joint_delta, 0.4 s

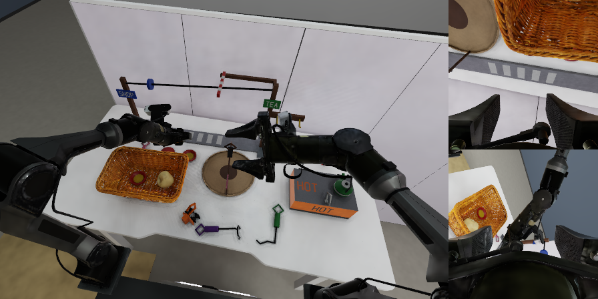R joints 25 75 -60 74 60 15, 213 -9 372, 6 95 -31, 30 28 91, 76. L joints -16 87 -51 0 21 -21, 375 206 178, 58 -14 -80, -3 98 -20, 52. Camera -95 -26 758, 62 8 -78, 17 -98 3

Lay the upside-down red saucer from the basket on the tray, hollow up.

R500500500500500500501 L547624392520616488509
